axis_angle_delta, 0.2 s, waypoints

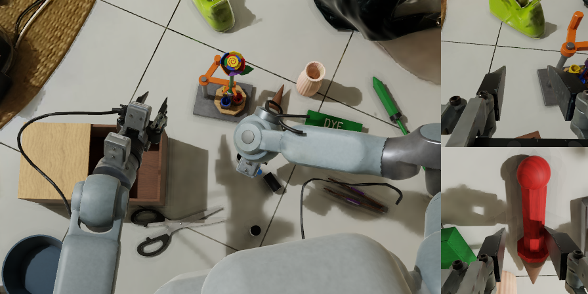R 385 -116 25, 27 -21 -94, 57 82 -2, 39. L 445 134 217, 73 -39 -57, -46 -89 2, 41. Camera 115 53 1435, 16 -3 -99, -17 -99 0

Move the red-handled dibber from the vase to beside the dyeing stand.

right position: 0.4 0.4 3.7; rotation: 0.88 -0.02 -0.47 2.8; gripper: 3.9
left position: 2.4 -4.6 -0.6; rotation: 0.04 -0.04 -1.00 13.0; gripper: 3.8
